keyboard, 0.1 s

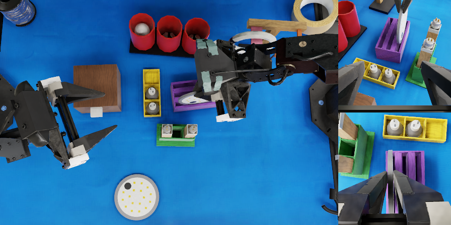R 83 611 152, -58 81 -8, -13 1 99, 5. L -96 544 98, 85 40 35, 38 0 -92, 59. Camera 757, 4 98 17, 100 -4 0

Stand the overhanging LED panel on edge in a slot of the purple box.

R> f3 w1 x5
